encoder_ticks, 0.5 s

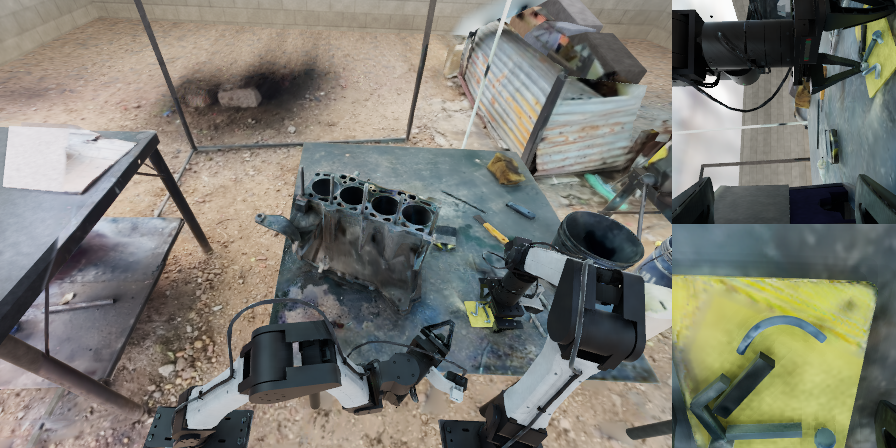R joints -16 105 64 -49 -1 72, 299 -392 14, 0 1 -100, -100 -4 0, 98. L joints -80 130 61 69 -33 91, 187 -215 115, 68 -73 1, 2 1 -100, 69. Camera -128 39 793, 69 0 -73, 4 -100 3
1869,3240,2772,1489,2041,2868,98,1137,3524,2746,2833,1672,3088,69

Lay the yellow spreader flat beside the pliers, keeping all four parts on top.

1868,3191,2896,1314,2046,2867,98,1137,3524,2746,2833,1672,3088,70
